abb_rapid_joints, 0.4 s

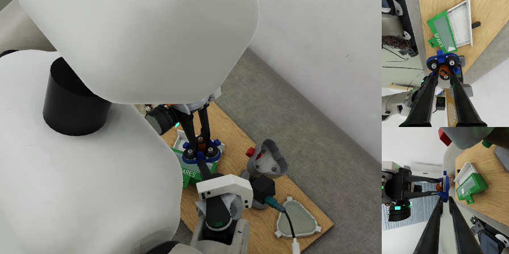R joints -7 -13 34 -10 79 -9 27, 206 29 133, 42 85 -31, -3 -32 -95, 7. L joints -102 32 -125 -11 97 6 -33, 229 67 140, -3 -32 -95, 99 13 -8, 17. Camera -46 -261 819, 34 44 -83, 79 -61 0
T_ROB_R: MoveAbsJ [-6.9,-12.9,33.6,-9.7,79.1,-9.3,26.9], vmax, fine, tool0;
T_ROB_R: g_MoveTo 7.3;
T_ROB_L: MoveAbsJ [-102.2,31.6,-124.6,-11.1,97.0,5.8,-32.7], vmax, fine, tool0;
T_ROB_L: g_MoveTo 17.5;

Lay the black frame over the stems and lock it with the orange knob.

T_ROB_R: MoveAbsJ [-6.9,-13.0,33.5,-9.7,79.0,-9.4,26.9], vmax, fine, tool0;
T_ROB_R: g_MoveTo 0.0;
T_ROB_L: MoveAbsJ [-100.2,32.4,-121.9,-10.9,86.7,-2.4,-34.7], vmax, fine, tool0;
T_ROB_L: g_MoveTo 0.0;
